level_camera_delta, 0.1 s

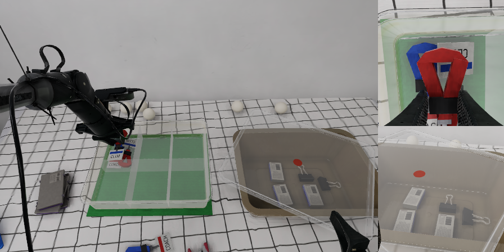R 293 401 163, -10 33 94, 99 -3 12, 100. L -208 484 413, 13 97 21, 99 -13 -4, 22. Camera 546, -2 73 69, 100 3 0

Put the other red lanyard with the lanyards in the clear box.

R500500500 L503518500500499499513
